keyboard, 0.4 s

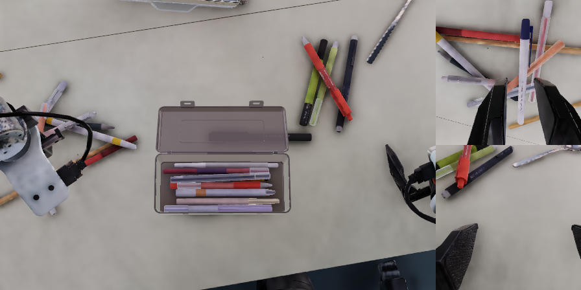R 282 809 177, -26 44 86, 92 -15 36, 82. L -238 762 142, 0 100 -1, -82 0 -57, 24. Camera 844, 0 98 21, 100 0 0

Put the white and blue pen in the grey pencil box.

L> a1 f10 s1
